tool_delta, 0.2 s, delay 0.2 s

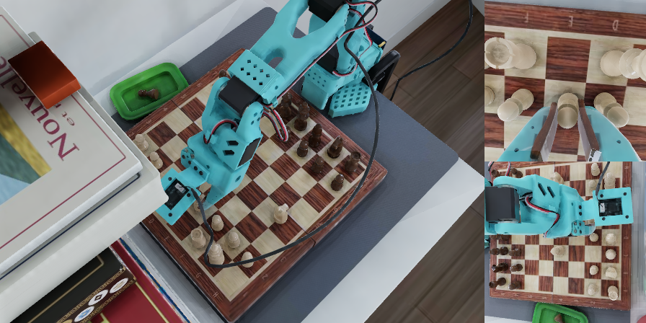R -62 512 206, -31 90 -31, -73 -1 68, 10. Camera 573, 0 90 44, 100 0 0

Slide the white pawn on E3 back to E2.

R499498504500501500490
